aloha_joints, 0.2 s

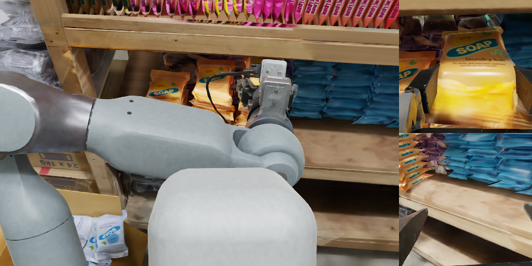R joints -124 54 120 120 66 -35 -56, 303 -440 114, 88 40 -26, 41 -91 -2, 101. L joints 98 79 -113 -114 -160 -12 -80, 461 -114 255, 94 -14 -32, -15 -99 0, 67. Camera -140 33 800, 64 -1 -77, -2 -100 0
[1.704, 1.386, -1.965, -1.996, -2.796, -0.209, -1.391, 0.66, -2.168, 0.934, 2.092, 2.102, 1.159, -0.610, -0.984, 1.00]

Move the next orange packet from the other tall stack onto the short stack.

[1.698, 1.381, -1.969, -1.990, -2.795, -0.205, -1.392, 0.50, -2.168, 0.934, 2.092, 2.102, 1.159, -0.610, -0.984, 1.00]
